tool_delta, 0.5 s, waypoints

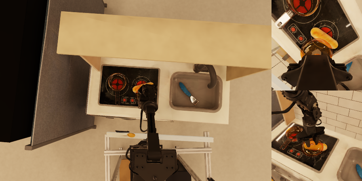R 34 828 50, -6 100 5, 65 0 76, 24. Camera 914, -1 100 8, 100 1 0

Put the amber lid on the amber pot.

R584478509501496469488
